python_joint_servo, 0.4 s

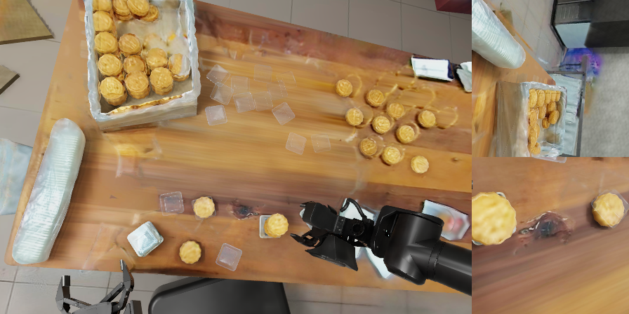R joints 17 -139 11 -135 -104 12 6, 351 -271 145, 29 29 -91, 72 -70 0, 78. L joints 5 8 10 -156 20 78 -1, 463 227 232, 96 -15 -25, -15 -99 2, 105. Camera 481 37 948, 12 -25 -96, -37 -91 19
right.servo_j([0.300, -2.425, 0.196, -2.363, -1.814, 0.204, 0.102])
right.gripper.move(0.078)
left.servo_j([0.081, 0.142, 0.183, -2.723, 0.341, 1.355, -0.024])
left.gripper.move(0.105)

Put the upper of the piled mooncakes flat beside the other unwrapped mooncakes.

right.servo_j([0.317, -2.442, 0.158, -2.394, -1.791, 0.218, 0.110])
